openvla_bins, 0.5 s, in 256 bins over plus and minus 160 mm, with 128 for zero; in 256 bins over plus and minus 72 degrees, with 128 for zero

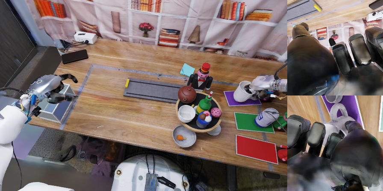R 566 0 939, -6 59 81, 41 75 -52, 3, tips 47 -161 231, 47 -171 231, 36 -145 142, 59 -145 137, 72 -151 118. L -289 -23 747, 46 20 87, -16 -94 30, 58, tips -50 140 227, -49 210 224, -21 160 127, 2 159 126, 18 171 111. Camera 884, 0 -55 -84

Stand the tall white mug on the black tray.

65 113 65 128 128 129 0 128 128 128 128 128 128 128 128 128 128 128 128 128 128 128 128 128 128 128 128 128 163 128 128 128 128 128 128 128 128 128 128 128 128 128 128 128
